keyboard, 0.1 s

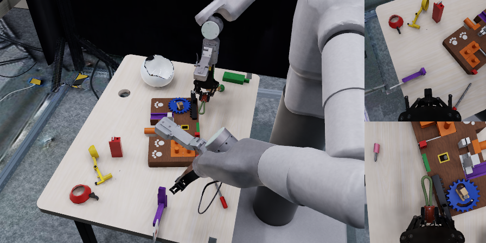R 82 912 997, -8 95 -30, -96 1 27, 21. L -7 833 573, -41 86 28, 56 0 83, 0. Camera 984, 0 72 69, 100 0 0

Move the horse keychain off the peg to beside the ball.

R> a4 r2 w17 q1 x21
